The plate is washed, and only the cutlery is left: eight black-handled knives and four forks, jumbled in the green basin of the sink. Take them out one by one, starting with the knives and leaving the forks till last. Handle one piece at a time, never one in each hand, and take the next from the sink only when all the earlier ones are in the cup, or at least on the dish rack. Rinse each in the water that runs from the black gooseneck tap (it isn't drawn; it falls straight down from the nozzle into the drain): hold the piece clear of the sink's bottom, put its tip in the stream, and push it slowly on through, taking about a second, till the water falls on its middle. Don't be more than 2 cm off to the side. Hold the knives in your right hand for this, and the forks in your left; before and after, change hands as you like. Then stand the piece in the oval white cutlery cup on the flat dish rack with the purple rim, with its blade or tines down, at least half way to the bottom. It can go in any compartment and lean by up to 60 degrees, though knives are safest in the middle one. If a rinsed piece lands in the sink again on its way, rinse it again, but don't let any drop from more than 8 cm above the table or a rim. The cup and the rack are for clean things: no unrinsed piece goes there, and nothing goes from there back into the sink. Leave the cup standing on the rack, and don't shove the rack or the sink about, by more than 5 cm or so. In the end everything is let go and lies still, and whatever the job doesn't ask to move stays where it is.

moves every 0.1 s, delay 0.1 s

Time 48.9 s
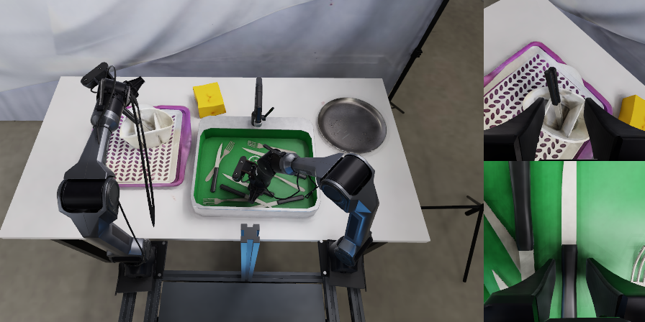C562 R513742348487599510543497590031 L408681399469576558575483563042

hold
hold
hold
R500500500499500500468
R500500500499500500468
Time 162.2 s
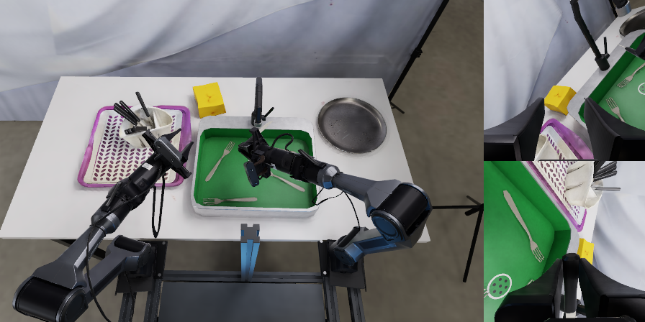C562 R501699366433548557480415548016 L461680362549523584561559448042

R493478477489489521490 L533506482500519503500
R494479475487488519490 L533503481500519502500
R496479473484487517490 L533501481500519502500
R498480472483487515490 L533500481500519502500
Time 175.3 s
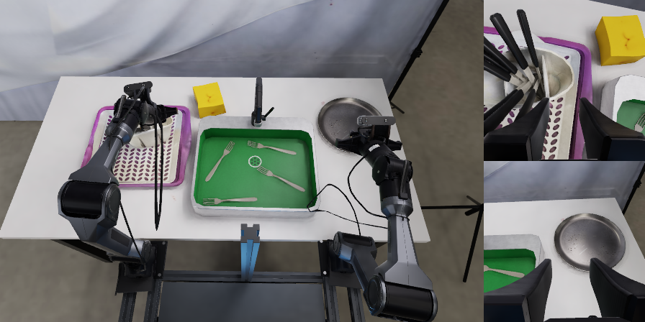C562 R583681364508561579600500490039 L434698393498583556599495511032

L532523478488514505500
L532524478488514506500
L532524478488514506500
L532525477488514506500
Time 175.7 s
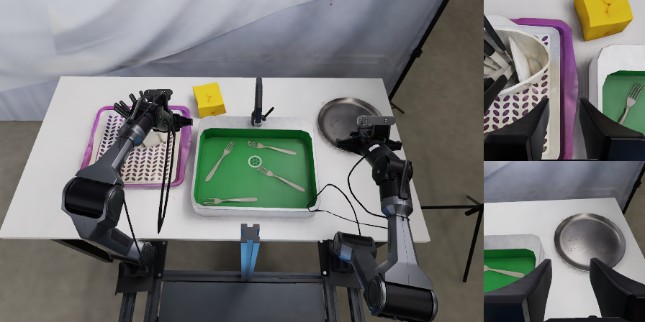C562 R583681364508561579600500490039 L445703387502588547600500495032

L531524477489514506500
L530523477489514505500
L530523476490514506500
L530523476490514506500
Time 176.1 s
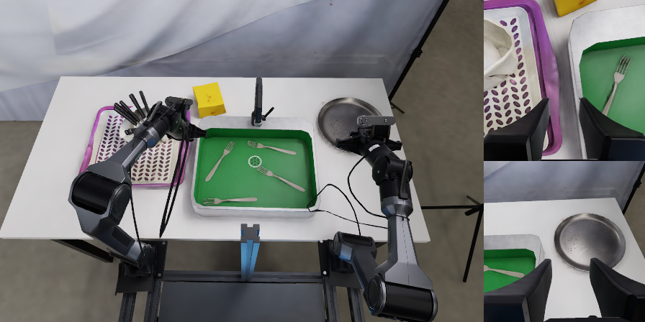C562 R583681364508561579600500490039 L456709381505593537598503480032

L531523476490514505500
L529524476491514505500
L519517483493509504500
L517516485494508504500
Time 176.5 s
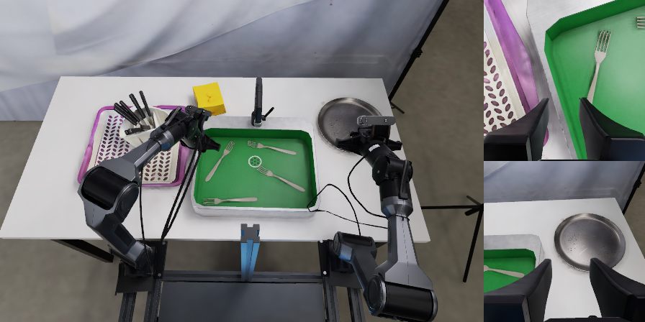C562 R583681364508561579600500490039 L467716373505596529593506463032

L516516485494508504500
L518516485494508503500
L512511489496506502500
L510511492497504502500
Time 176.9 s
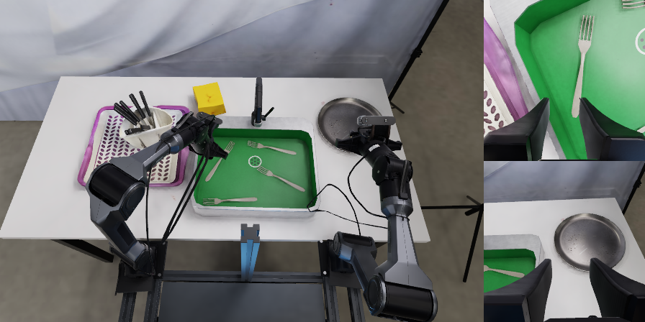C562 R583681364508561579600500490039 L471719370505597525590507456032

L508511494497504502500
L508513494497504502500
L508512495497503501500
L508510496498503501500
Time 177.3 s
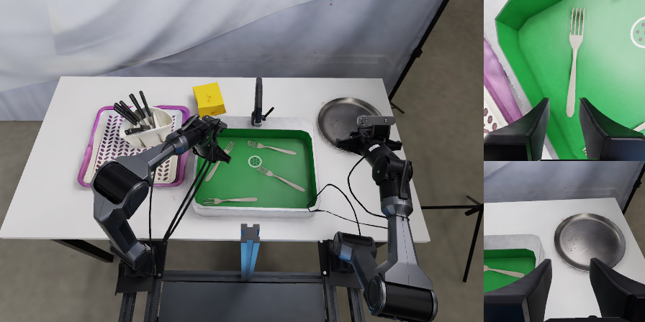C562 R583681364508561579600500490039 L474722368504597522588507453032

L507510496498503501500
L507510497498503501500
L507509497498502501500
L505507498
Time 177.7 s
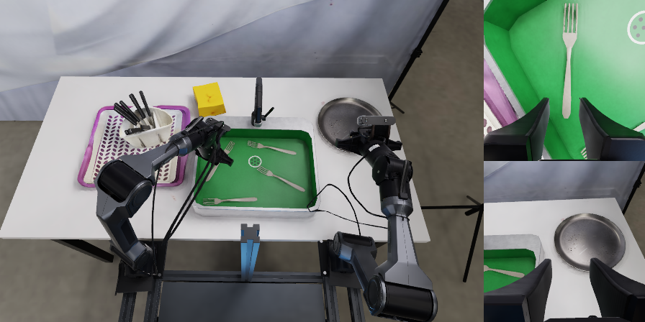C562 R583681364508561579600500490039 L475724367504598521587507450032

L504504499
L503502500
L503502500
L503502500
L502502499
L502502499
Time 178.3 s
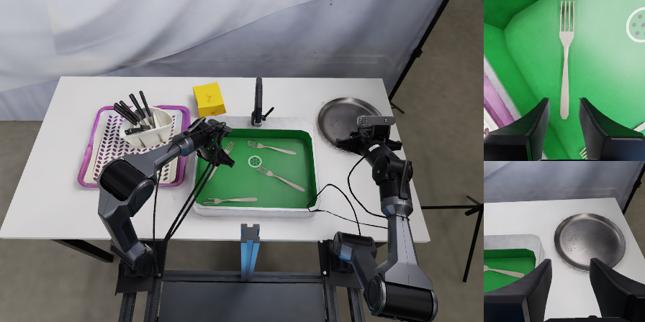C562 R583681364508561579600500490039 L476725367503598520586508450032

hold
hold
hold
hold
